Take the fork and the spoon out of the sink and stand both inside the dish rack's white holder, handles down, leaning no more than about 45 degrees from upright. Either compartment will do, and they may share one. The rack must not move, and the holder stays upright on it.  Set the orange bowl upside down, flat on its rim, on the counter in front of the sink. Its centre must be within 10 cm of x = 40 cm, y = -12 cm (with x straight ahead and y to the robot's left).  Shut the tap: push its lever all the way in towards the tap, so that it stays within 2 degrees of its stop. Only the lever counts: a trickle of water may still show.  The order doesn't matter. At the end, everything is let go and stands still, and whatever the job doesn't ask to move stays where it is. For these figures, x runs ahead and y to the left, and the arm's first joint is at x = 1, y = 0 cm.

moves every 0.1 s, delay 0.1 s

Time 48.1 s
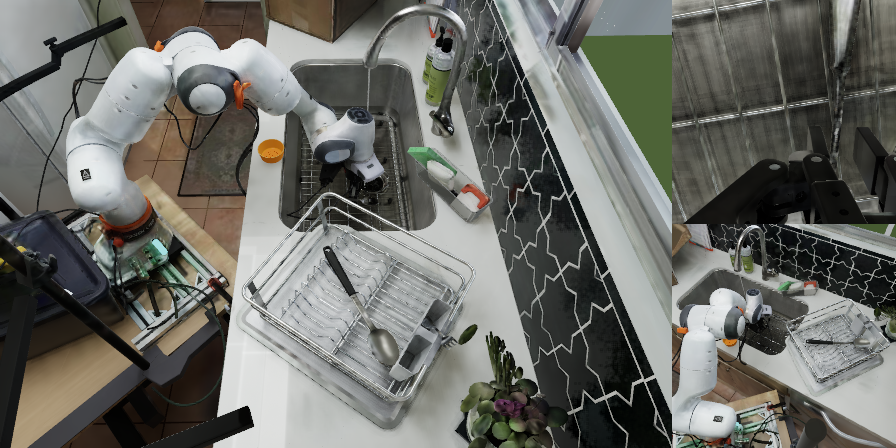C555 R514777466499600499517501599024e429636440

R503509499
R503507499
R502506499
R502506499
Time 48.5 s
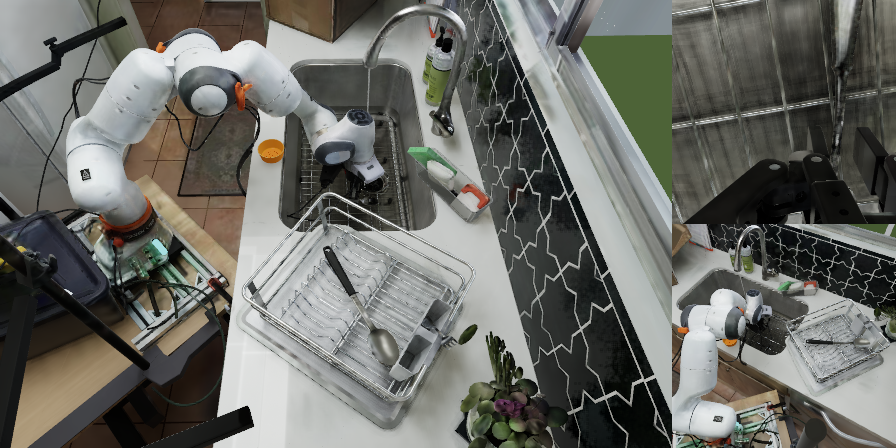C555 R515778466499600499517501599024e429637440

R501506499
R501506499
R501506499
R501506499
R501506499
R501506499
R501506499
R501506499
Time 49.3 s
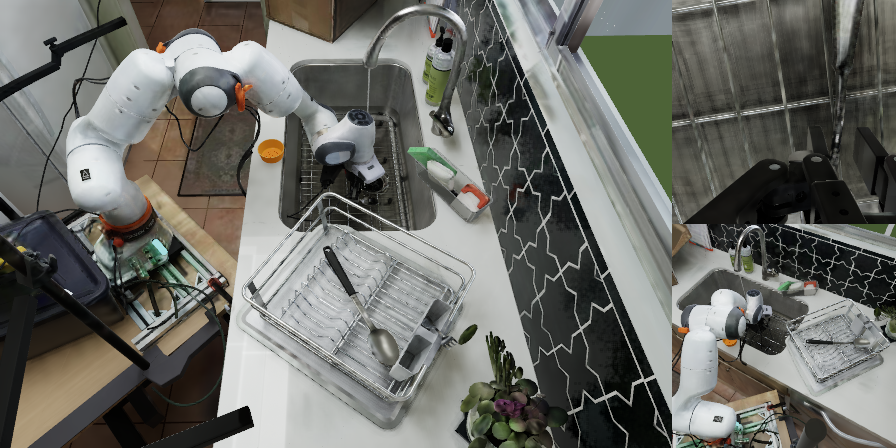C555 R515778466499600500516500599024e430637440

R501506499
R501506499
R500506499
R500506499
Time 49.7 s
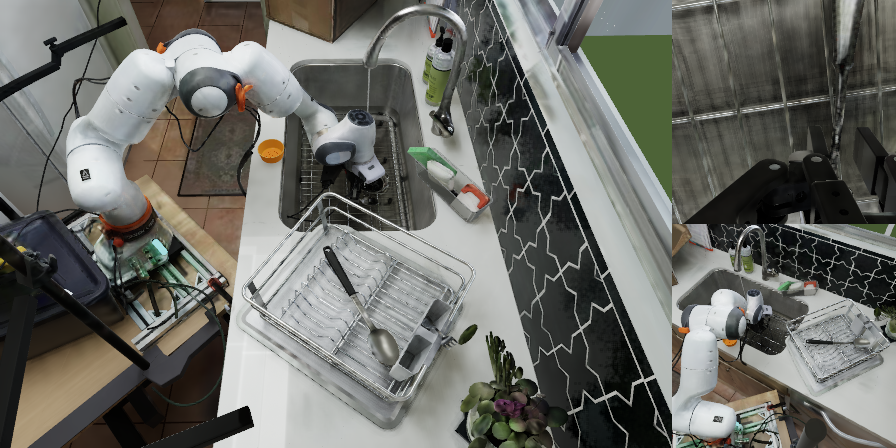C555 R515778466499600500515500599024e430637440

R500506499
R500507499
R500507499
R500507499500499500476
R500507499500499500476
R499507499500500500479
R498504500500499500490
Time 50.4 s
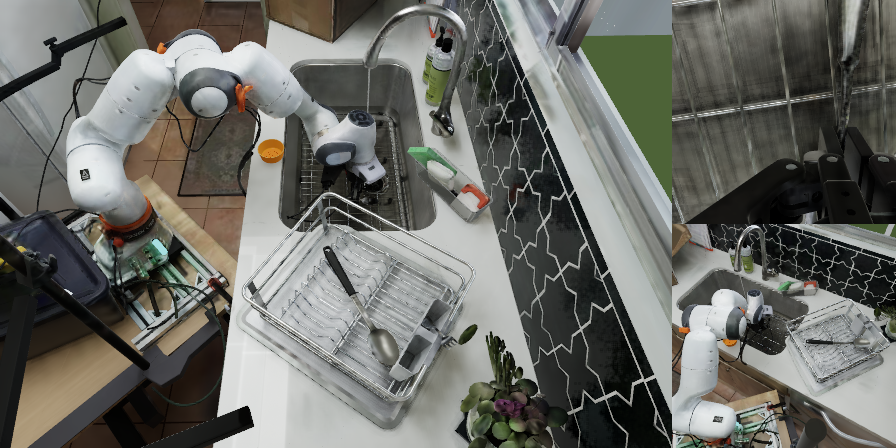C555 R516778466500600500515500599009e430637440

R497504500499499500491
R497504500499499500491
R497504500499500500491
R497504500
R497504500
R497504500
R497504500
R497504500
R497504500
R497504500
R497504500
R497504500
R497504500
R497504500
R497504500
R497504500
R497504500
R497504500
R497504500
R497504500
R497496500
R497488500
R497478500
R497468500
R496451500
R494436499
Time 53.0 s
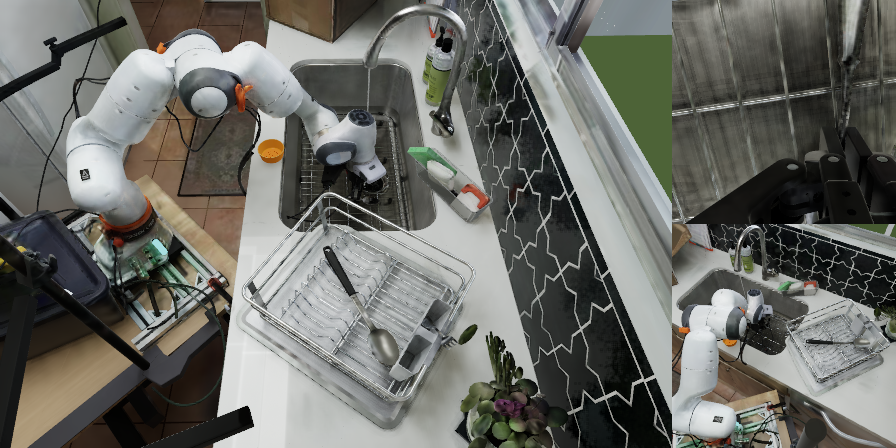C555 R517776466501600501515499599009e429635439

R486421494499503502491
R477412488499506502491
R468409483498509503491
R462409479498511503491
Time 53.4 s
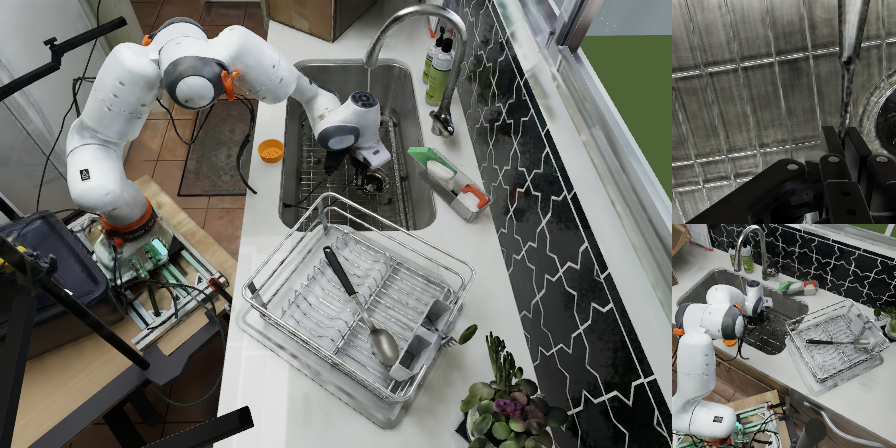C555 R518757467502600501517498599009e423626437

R459411478498511503491
R457413478498512502491
R459426480498511502491
R461437482498509502491
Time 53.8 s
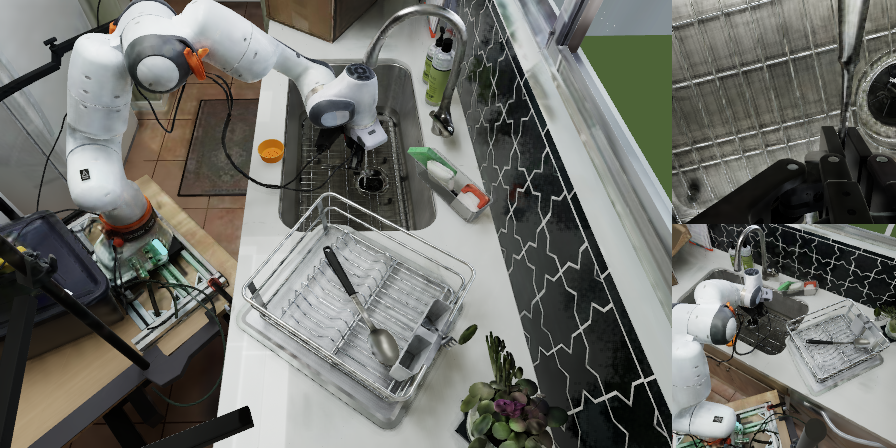C555 R514735463502600502526498597009e412615433

R467458486498507502491
R472474489497505502491
R477485491497504503491
R479489492497503503491
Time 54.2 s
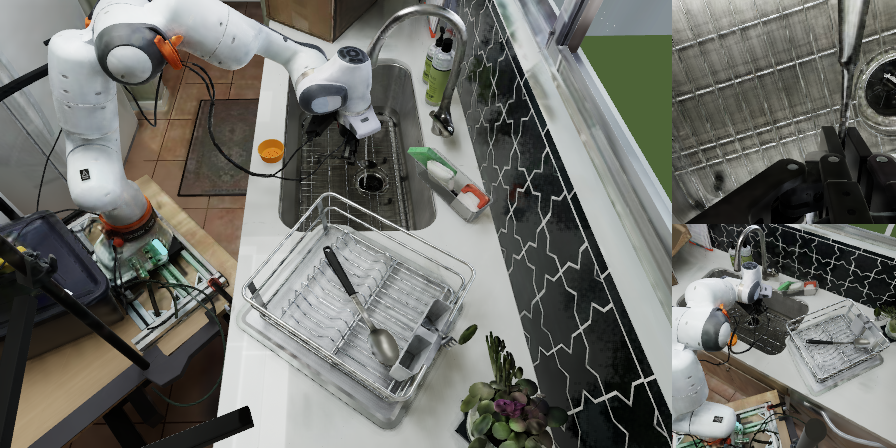C555 R510727461501600502529498596009e406610430

R481489492497503502491
R483488493497503502491
R483488493497503502491
R484487493497502502491
R484487493497502502491
R484487493498502502491
R484487493498503502491
R484487493498503502491
R484487493498502502491
R484487494498502502491
R484487494498502502491
R500500500500500500491
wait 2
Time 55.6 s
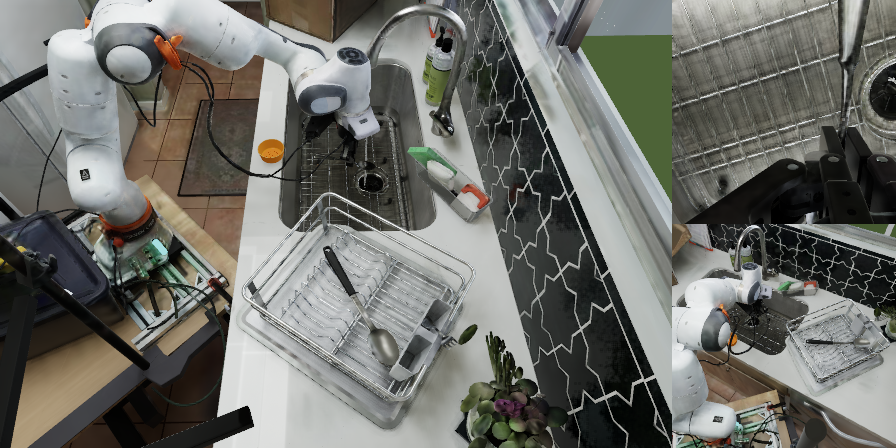C555 R510729461501600502529498596009e406610430

R499496500
R499493500
R498491500
R497492500
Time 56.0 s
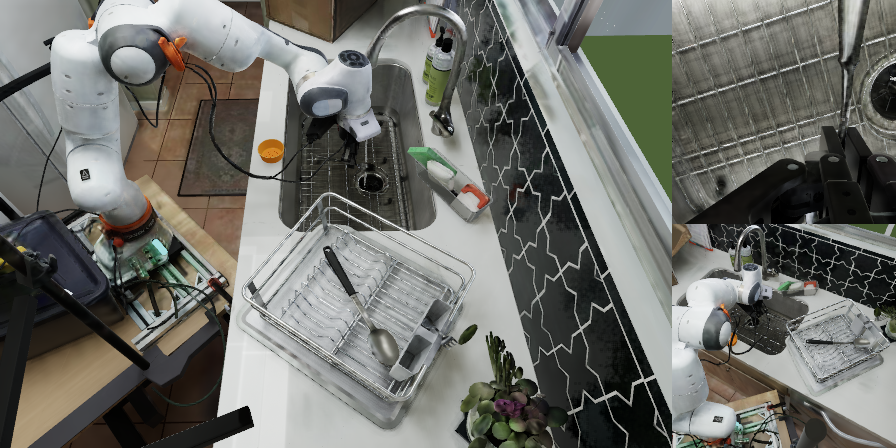C555 R511730461501600502529498596009e407610431

R495494500
R495494499
R495494499
R492482494
R490471490
R485451482500501501491
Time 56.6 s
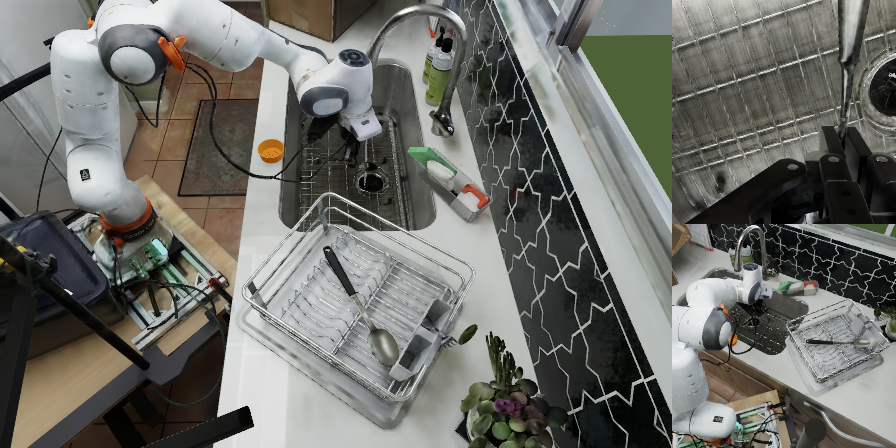C555 R512728460502600502529498596009e405609430

R479435475500503502491
R474419470500507502491
R471410467500511502491
R469406466499516502491
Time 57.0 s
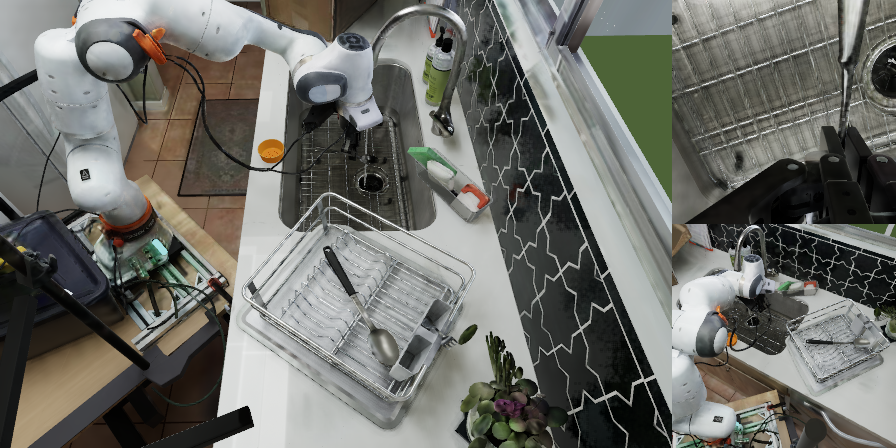C555 R510710454503600502533497594009e398605426

R469407465499519503491
R471411463497520502491
R473416460496521502491
R478427453494520500491
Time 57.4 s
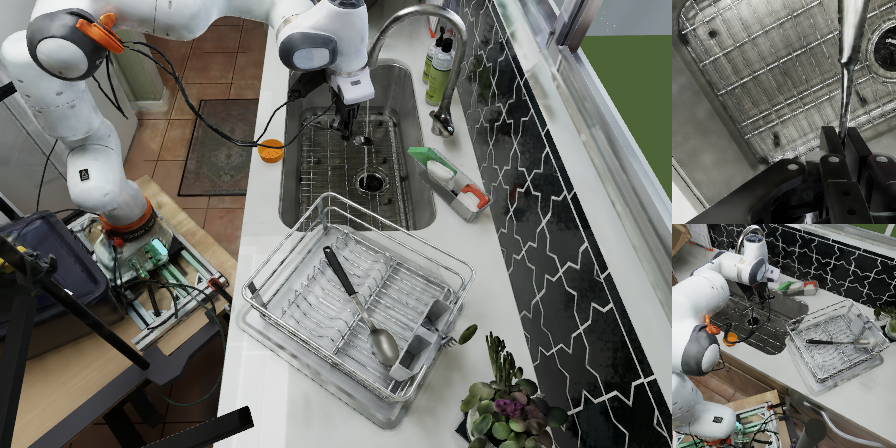C555 R505683444503600502549497587009e386600421

R482436448493519498491
R487449440490516495491
R491458434488515494491
R494468427486513492491
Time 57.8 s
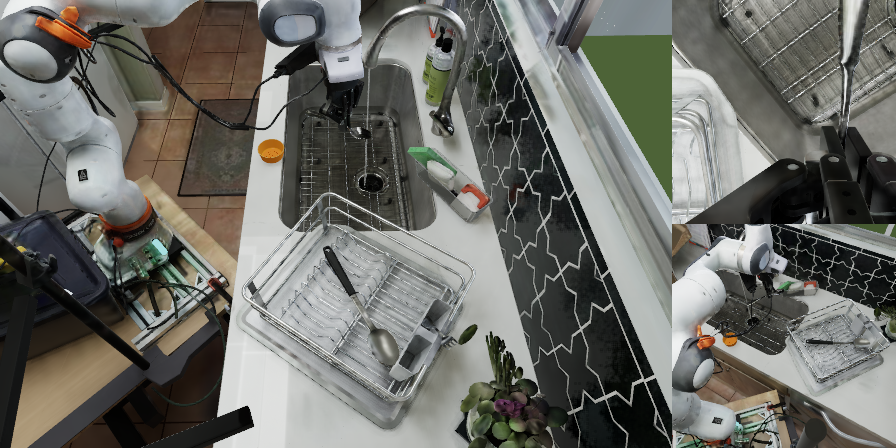C555 R504666428509599494561499579009e379598417

R497475422485512490491
R499480419484511488491
R501485418484510486491
R501488419484509485491
